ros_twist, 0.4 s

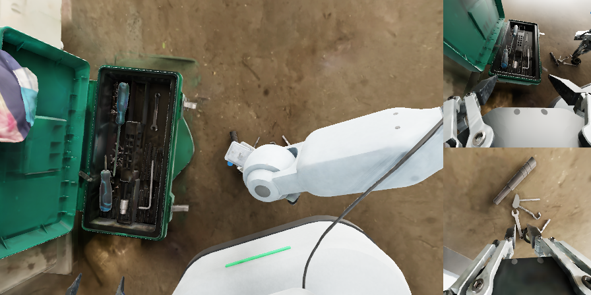R 229 -93 73, 0 1 -100, 69 -73 -1, 25. L 127 332 294, 72 -26 -64, -34 -94 0, 101. Camera 284 -100 849, 4 14 -99, -34 -93 -15

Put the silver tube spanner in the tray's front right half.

right_twist: {linear: {x: -0.041, y: -0.027, z: 0.000}, angular: {x: -0.01, y: -0.03, z: 0.34}}
right_gripper: {position: 0.024}
left_twist: {linear: {x: 0.000, y: 0.000, z: 0.000}, angular: {x: 0.00, y: 0.00, z: 0.00}}
left_gripper: {position: 0.101}
